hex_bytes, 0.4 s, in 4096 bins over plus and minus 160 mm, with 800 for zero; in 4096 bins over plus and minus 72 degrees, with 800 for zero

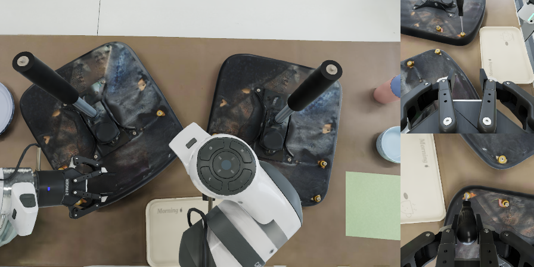R 27 642 8, -2 100 -1, 3 1 100, 26. L -209 643 -26, 73 68 4, 5 0 -100, 45. Camera 874, 1 99 15, 100 -1 0

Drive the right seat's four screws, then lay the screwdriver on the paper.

65974F73F8057F861AFFF8008008008008008007DB
